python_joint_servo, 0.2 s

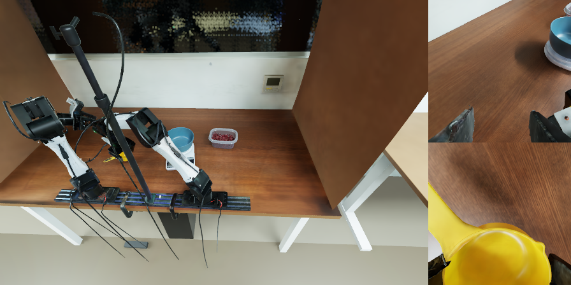R joints 66 134 114 -65 9 3, 215 184 71, 17 4 -98, 88 -46 14, 63. L joints 45 92 72 -77 64 98, 295 325 239, 59 -68 -43, -75 -66 1, 45. Camera -454 -335 817, 72 6 -69, 6 -100 -2
right.servo_j([1.151, 2.337, 1.997, -1.133, 0.152, 0.060])
right.gripper.move(0.063)
left.servo_j([0.781, 1.607, 1.259, -1.344, 1.121, 1.712])
left.gripper.move(0.045)

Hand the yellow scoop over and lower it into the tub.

right.servo_j([1.097, 2.210, 2.035, -1.192, 0.101, -0.031])
right.gripper.move(0.045)
left.servo_j([0.751, 1.548, 1.188, -1.315, 1.124, 1.694])
